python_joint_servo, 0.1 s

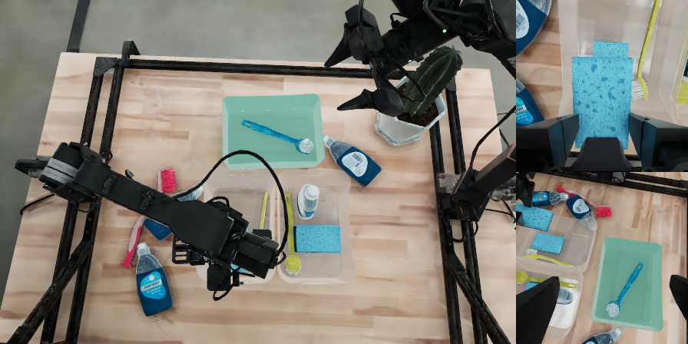R joints -30 98 123 -82 -28 -36, 120 -100 364, -16 66 -73, 97 24 0, 79. L joints -20 118 108 -81 4 65, -149 91 143, -7 0 -100, 7 -100 0, 52. Camera -221 19 939, 30 1 -95, 5 -100 0
right.servo_j([-0.525, 1.705, 2.140, -1.432, -0.491, -0.620])
right.gripper.move(0.079)
left.servo_j([-0.347, 2.063, 1.889, -1.411, 0.068, 1.140])
left.gripper.move(0.052)

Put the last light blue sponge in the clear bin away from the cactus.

left.servo_j([-0.293, 2.173, 2.019, -1.495, 0.082, 1.214])
left.gripper.move(0.011)
